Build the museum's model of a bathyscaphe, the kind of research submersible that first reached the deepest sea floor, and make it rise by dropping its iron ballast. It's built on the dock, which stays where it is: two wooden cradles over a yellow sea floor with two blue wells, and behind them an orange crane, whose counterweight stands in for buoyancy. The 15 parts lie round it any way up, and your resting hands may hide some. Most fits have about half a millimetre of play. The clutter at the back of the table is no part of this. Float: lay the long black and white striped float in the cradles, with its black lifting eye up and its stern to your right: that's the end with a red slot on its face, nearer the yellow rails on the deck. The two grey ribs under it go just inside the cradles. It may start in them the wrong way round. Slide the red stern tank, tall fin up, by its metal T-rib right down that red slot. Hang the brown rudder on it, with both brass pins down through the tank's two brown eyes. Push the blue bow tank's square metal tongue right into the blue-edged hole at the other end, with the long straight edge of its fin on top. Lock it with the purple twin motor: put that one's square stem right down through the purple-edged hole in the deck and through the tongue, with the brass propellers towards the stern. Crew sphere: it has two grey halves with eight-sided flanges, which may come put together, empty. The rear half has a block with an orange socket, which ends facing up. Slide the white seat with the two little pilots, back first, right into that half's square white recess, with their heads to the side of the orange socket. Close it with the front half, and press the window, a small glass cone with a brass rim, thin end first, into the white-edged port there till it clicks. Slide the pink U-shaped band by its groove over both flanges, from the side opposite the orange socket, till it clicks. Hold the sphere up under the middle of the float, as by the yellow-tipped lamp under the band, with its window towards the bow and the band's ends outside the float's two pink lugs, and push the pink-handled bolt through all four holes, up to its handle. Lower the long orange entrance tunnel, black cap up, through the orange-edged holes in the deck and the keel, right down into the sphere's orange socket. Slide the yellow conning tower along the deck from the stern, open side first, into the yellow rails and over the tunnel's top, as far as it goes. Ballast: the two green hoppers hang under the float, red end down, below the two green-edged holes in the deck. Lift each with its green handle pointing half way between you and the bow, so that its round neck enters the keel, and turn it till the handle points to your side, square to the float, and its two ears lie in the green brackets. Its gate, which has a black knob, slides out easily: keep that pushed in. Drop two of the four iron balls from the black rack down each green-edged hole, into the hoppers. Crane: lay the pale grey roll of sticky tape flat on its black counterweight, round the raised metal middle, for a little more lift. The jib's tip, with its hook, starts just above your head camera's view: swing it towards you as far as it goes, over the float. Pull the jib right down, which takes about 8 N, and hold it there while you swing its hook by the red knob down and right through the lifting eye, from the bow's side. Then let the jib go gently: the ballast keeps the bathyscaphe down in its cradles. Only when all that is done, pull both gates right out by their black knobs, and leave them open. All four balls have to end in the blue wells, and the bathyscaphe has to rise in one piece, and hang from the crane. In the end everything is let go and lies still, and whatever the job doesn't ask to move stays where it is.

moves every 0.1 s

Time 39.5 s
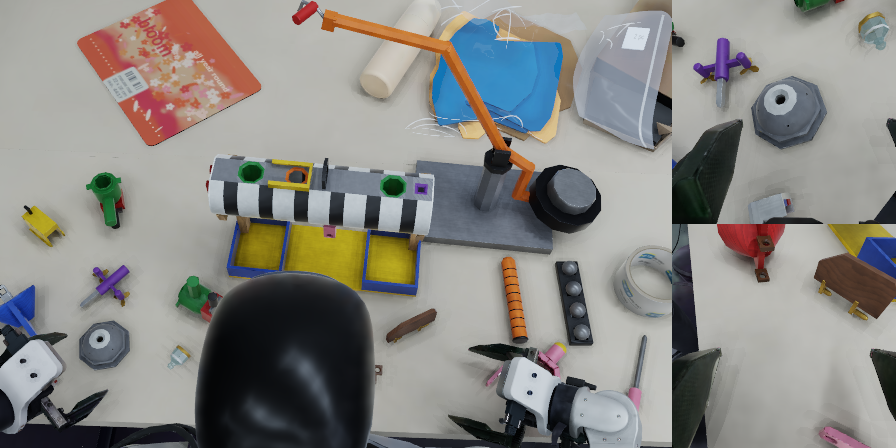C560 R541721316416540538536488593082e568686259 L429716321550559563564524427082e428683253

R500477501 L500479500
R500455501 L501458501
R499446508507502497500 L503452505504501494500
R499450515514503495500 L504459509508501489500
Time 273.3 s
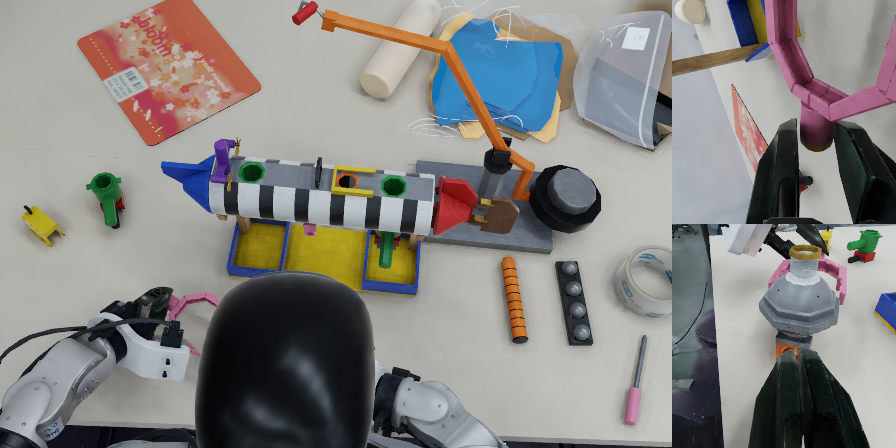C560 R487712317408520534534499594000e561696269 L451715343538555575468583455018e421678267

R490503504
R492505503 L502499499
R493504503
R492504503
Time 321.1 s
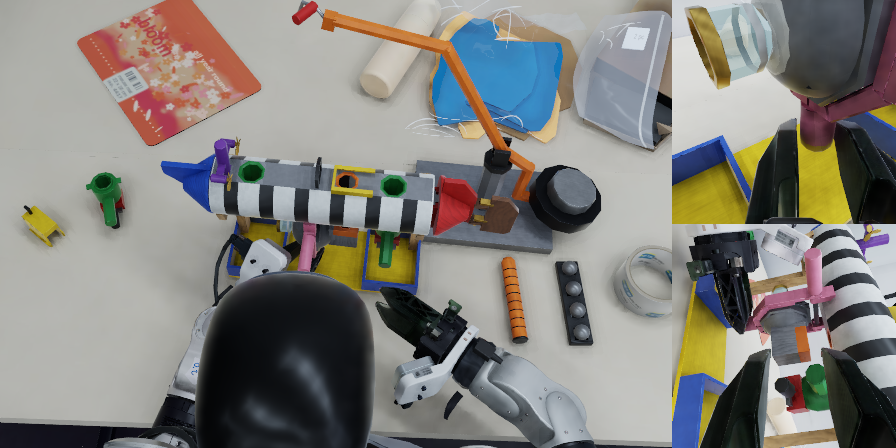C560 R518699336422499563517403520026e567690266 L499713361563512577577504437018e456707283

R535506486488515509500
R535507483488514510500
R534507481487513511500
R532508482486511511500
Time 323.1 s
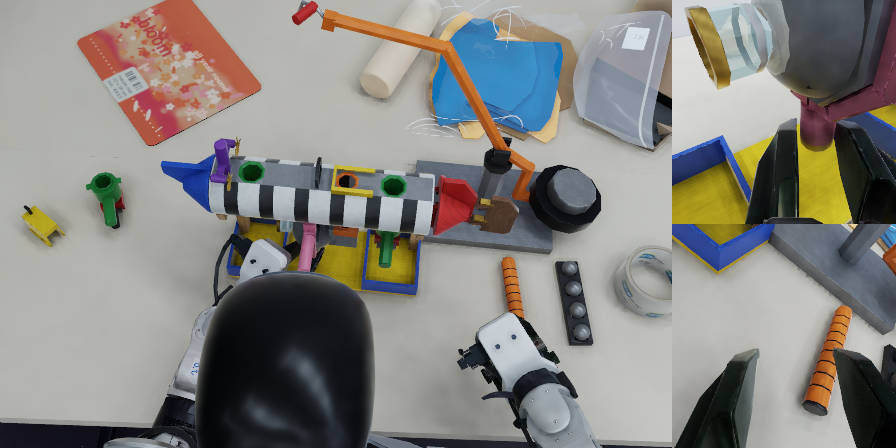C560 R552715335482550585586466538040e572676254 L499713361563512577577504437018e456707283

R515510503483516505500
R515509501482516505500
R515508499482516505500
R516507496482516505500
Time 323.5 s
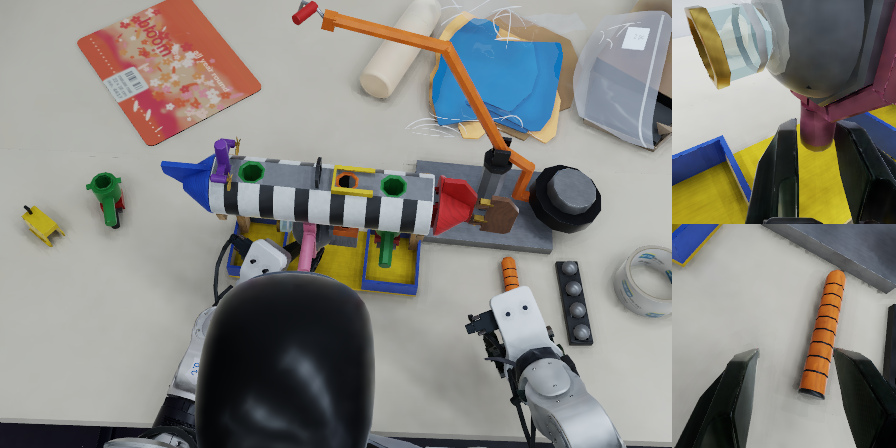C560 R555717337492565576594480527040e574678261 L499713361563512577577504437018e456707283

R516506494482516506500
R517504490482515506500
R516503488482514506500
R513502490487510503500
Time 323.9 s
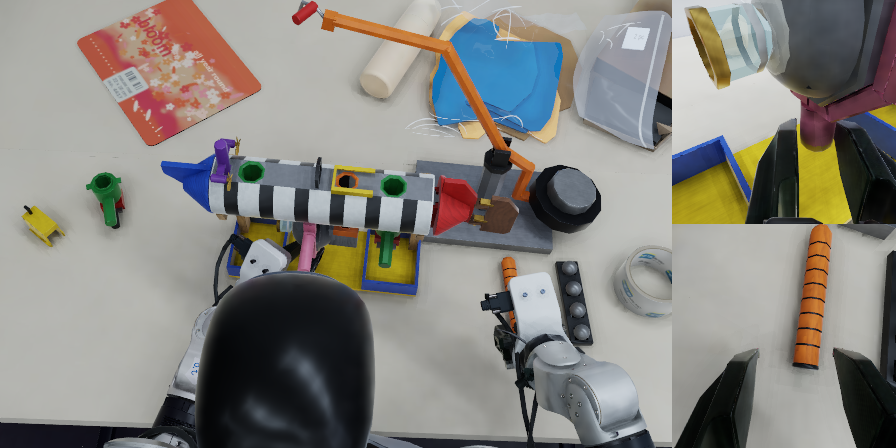C560 R559717334497578563599492514040e575679267 L499713361563512577577504437018e456707283

R510501491491507503500
R509500491493506502500
R510497492494506502500
R509497492493506502500
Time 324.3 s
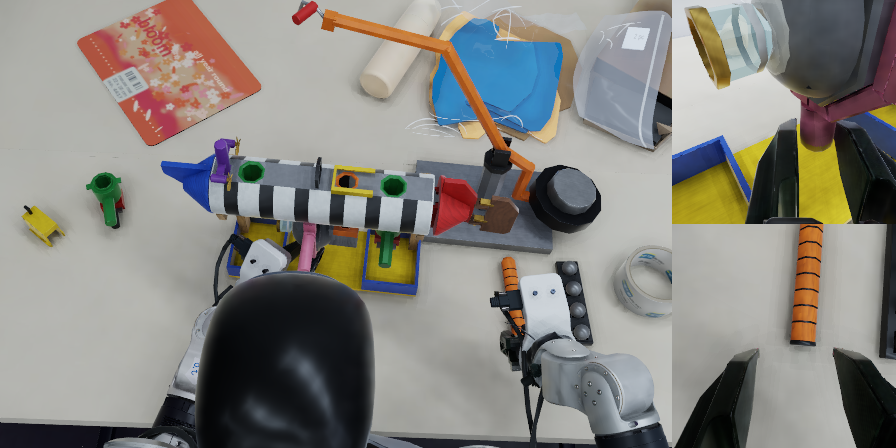C560 R560717332498583556600497509040e575678268 L499713361563512577577504437018e456707283

R509497493494506502500
R507498494495505502500
R506498497497503500500
R506499499
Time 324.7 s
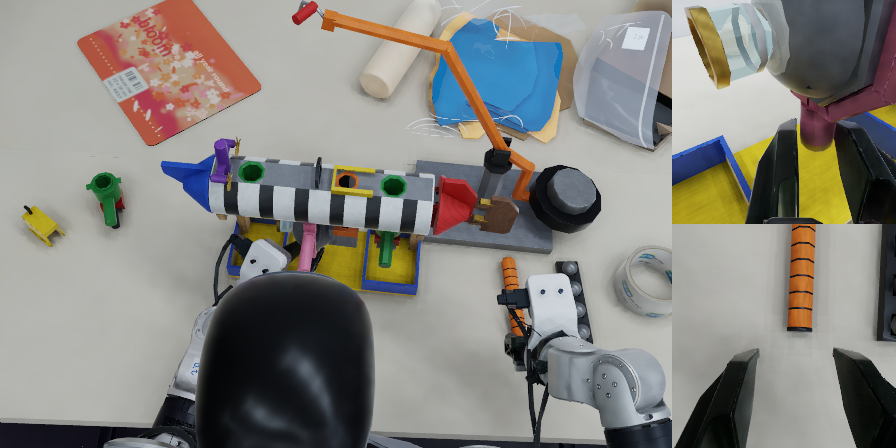C560 R561716330498586551600500505040e576676269 L499713361563512577577504437018e456707283

R506500500
R505500500
R505500500
R504500500
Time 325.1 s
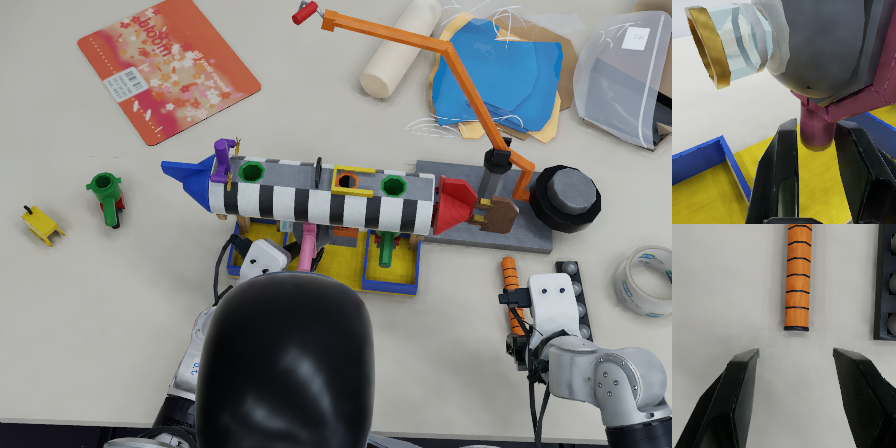C560 R562716330498586551600500504040e576676269 L499713361563512577577504437018e456707283

R504500500
R503500500
R502499500
hold
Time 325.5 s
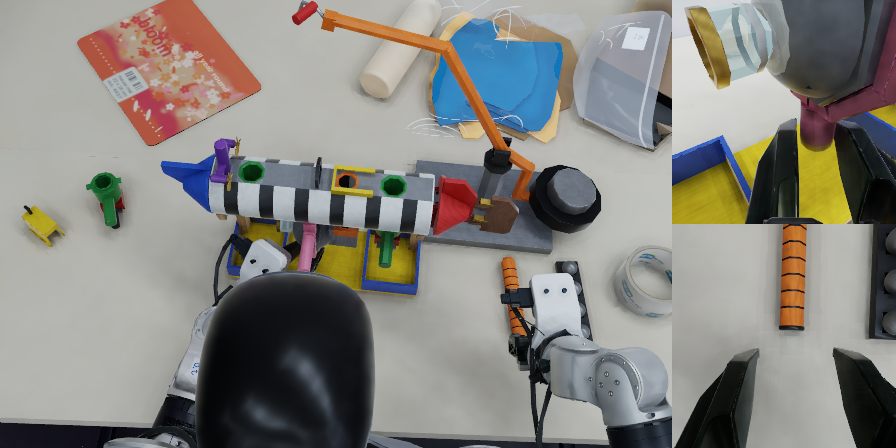C560 R562716330499586551600499503040e576676269 L499713361563512577577504437018e456707283

hold
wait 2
R499506504
R499512508499501500500
R500517510498501500500
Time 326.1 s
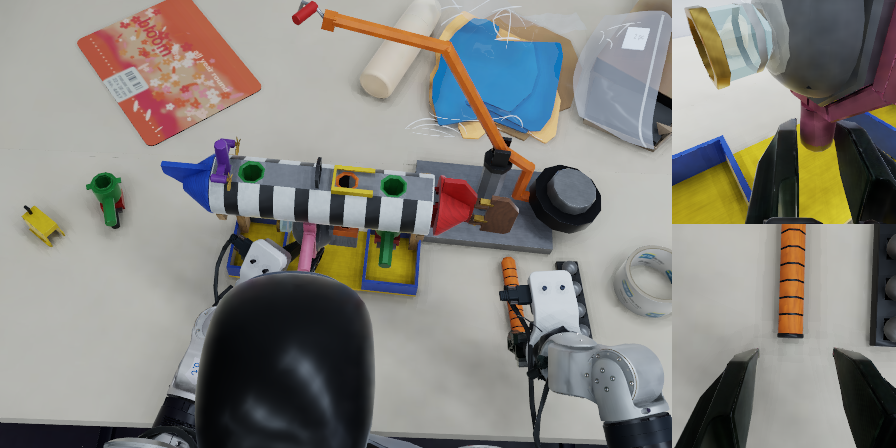C560 R562718332500586551600498503040e576677270 L499713361563512577577504437018e456707283

R499518509497501500500
R499514505
R499512504
R499511504
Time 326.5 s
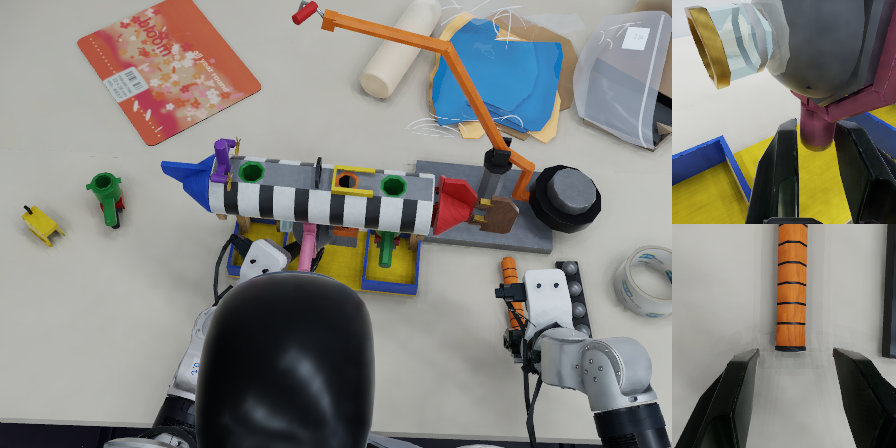C560 R563723333501587549600498502040e576679273 L499713361563512577577504437018e456707283

R499509506
R499506504
R498505504
R498506504
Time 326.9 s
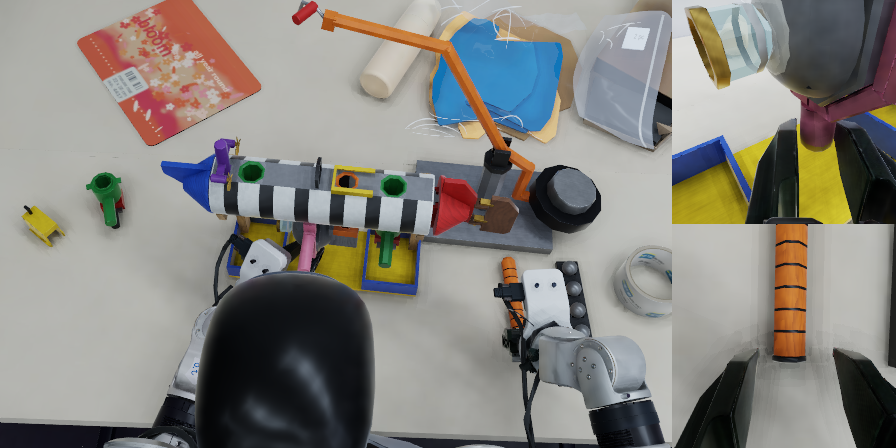C560 R563725334501588548600498502040e575680274 L499713361563512577577504437018e456707283

R498507505
R498507505
R498504504
R498502503
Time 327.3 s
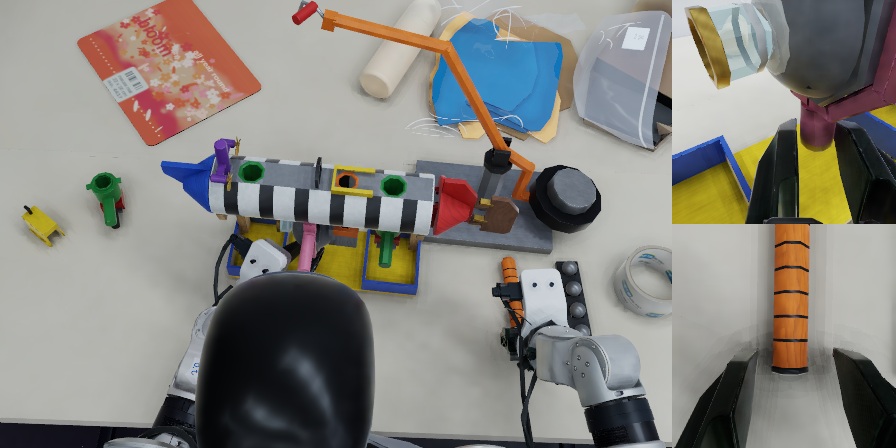C560 R563727336501588548600498502040e575680275 L499713361563512577577504437018e456707283

R498501502
R498500502
R497500502
R497500501
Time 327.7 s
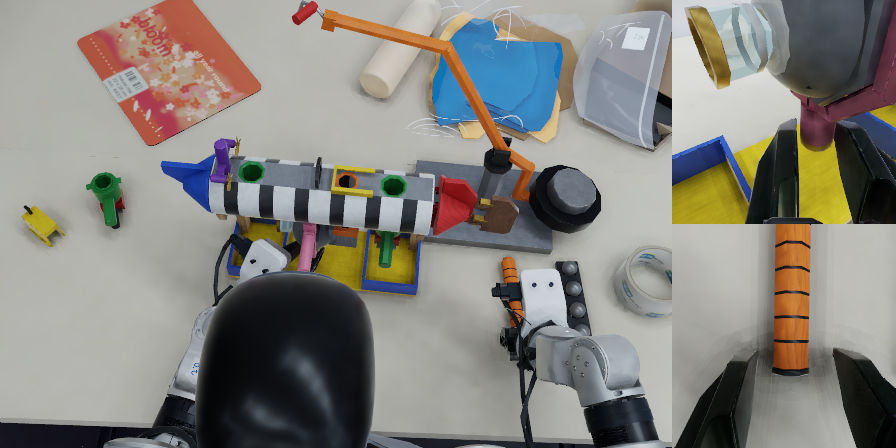C560 R563727336501588548600498502040e575681275 L499713361563512577577504437018e456707283

R498500501
hold
hold
R499499501500500500494
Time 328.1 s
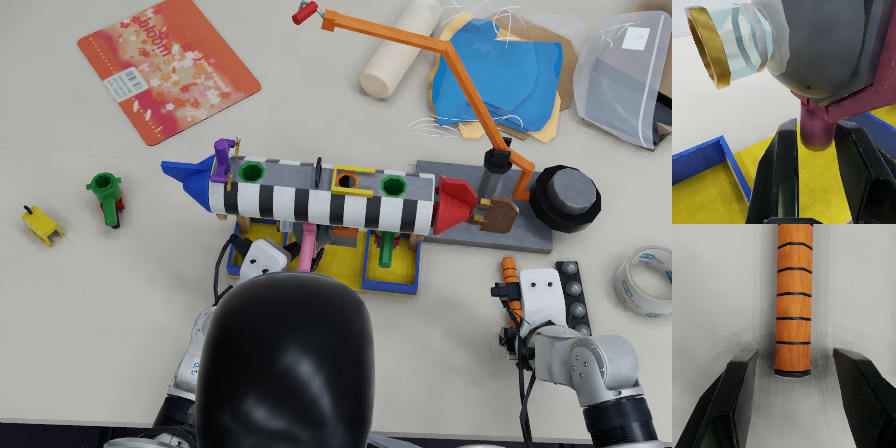C560 R562727336500587549600498502039e575681275 L499713361563512577577504437018e456707283

R499499501500500500494
R499500500499500500488
R500501498499500500488
R500501499499500501488
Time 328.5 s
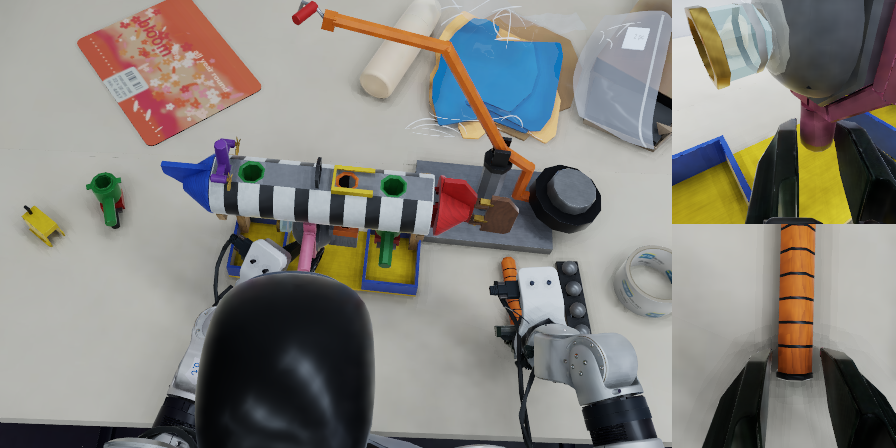C560 R562727336501587549600498503023e574681275 L499713361563512577577504437018e456707283

R500500499500500500488
R501500500500500500488
R501500500500500500490
R501500500500500500494
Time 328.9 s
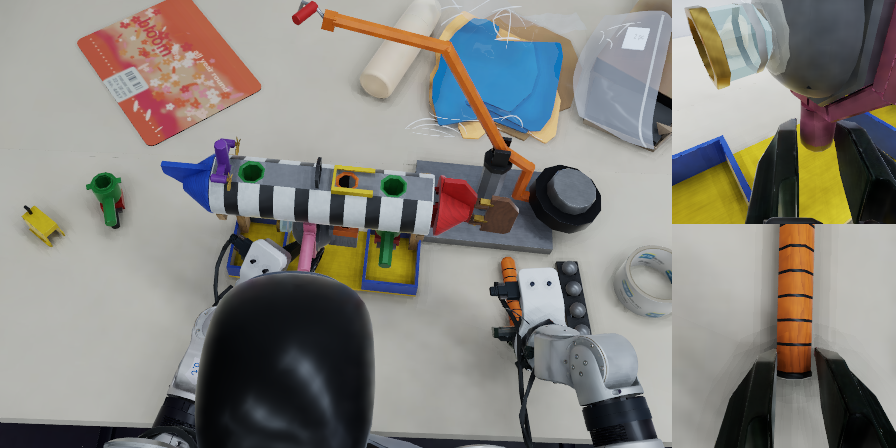C560 R562727336500588548600498502019e574681275 L499713361563512577577504437018e456707283

R501500500500500500494
R501500500500500500494
R501500500500500499504
hold
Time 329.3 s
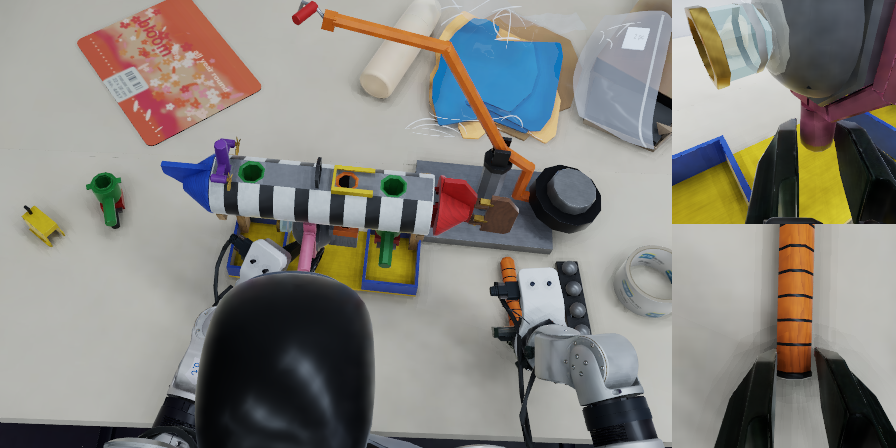C560 R562727336500588548600499503019e575681275 L499713361563512577577504437018e456707283

hold
R500486498
R500472496
R497467490507496504500
R495471485514492508500
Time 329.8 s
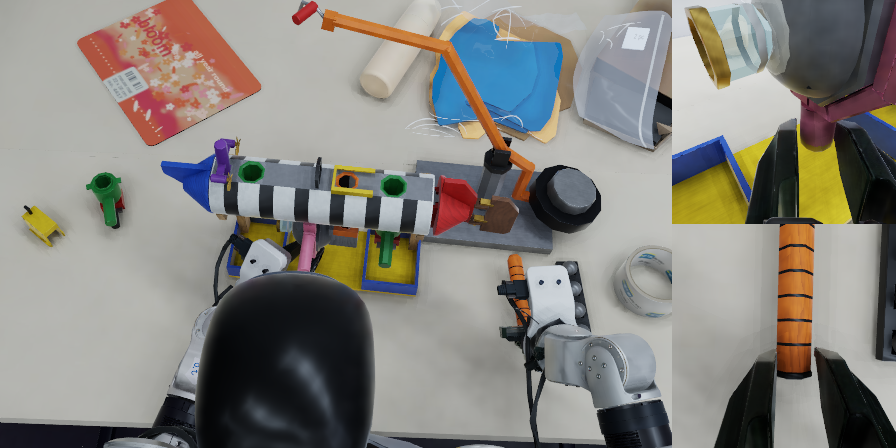C560 R562721332498587550600500504019e576677271 L499713361563512577577504437018e456707283

R496472485520490508500
R498468491524490507500
R499467492524489506500
R500468492524489506500
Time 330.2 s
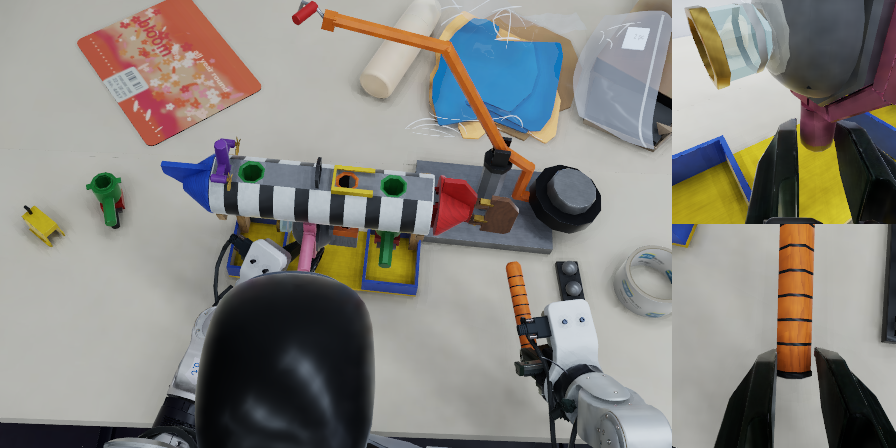C560 R561712325482572567598510517019e572676253 L499713361563512577577504437018e456707283

R500469493523489506500
R499471493523489506500
R499473494522488506500
R500475493521489506500
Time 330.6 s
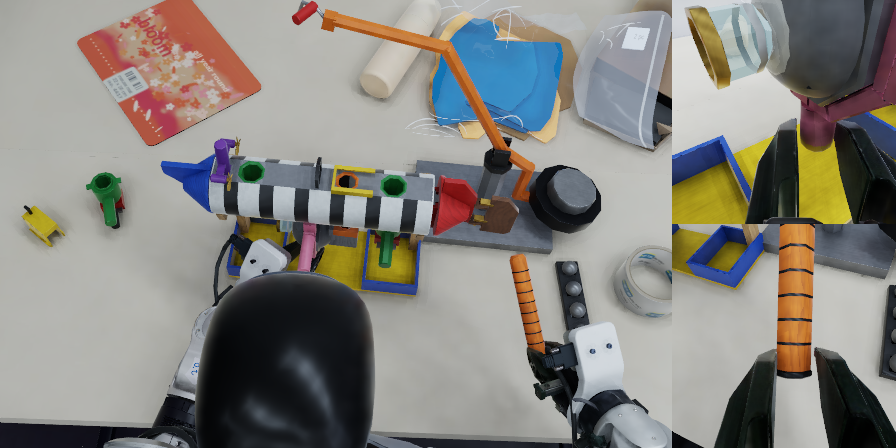C560 R560703323466549580594512533019e566676244 L499713361563512577577504437018e456707283

R500476494520489507500
R500478494519490507500
R501478496519490508500
R501478498519490508500
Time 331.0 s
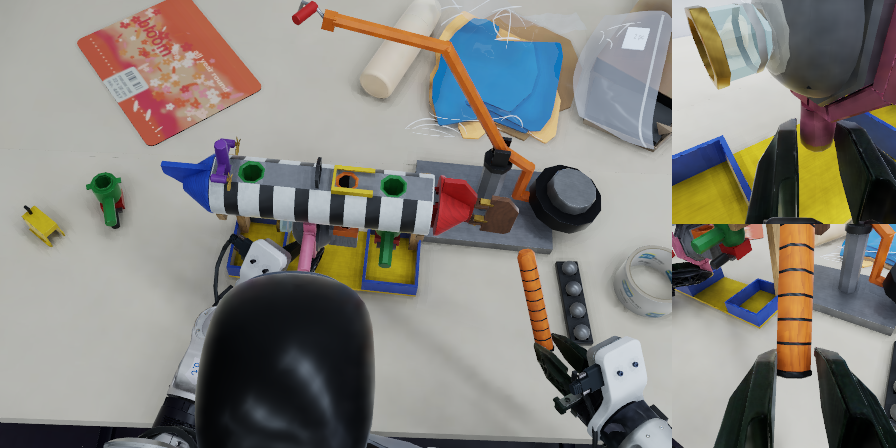C560 R560695322453528584588510546019e563679243 L499713361563512577577504437018e456707283

R501478500518491508500
R500479501518491509500
R499479503518490510500
R500479504518490510500
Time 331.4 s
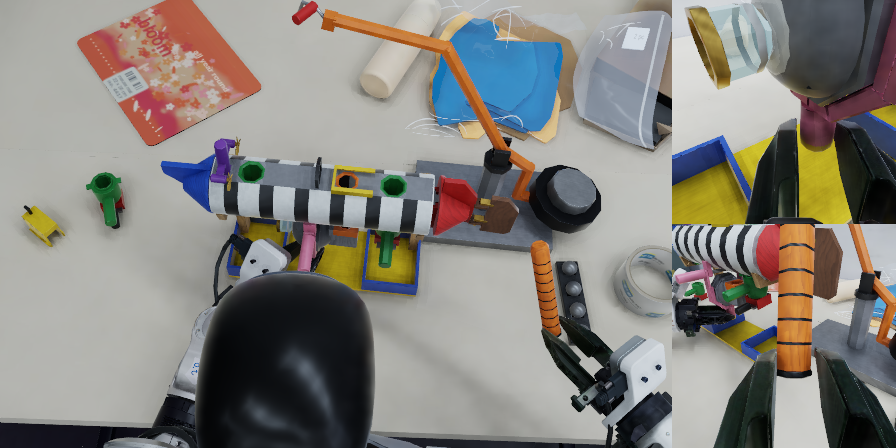C560 R560686324440501580580505560019e563685249 L499713361563512577577504437018e456707283

R499480506518490510500
R498480508518490510500
R495480512517491502500
R492480513515493493500
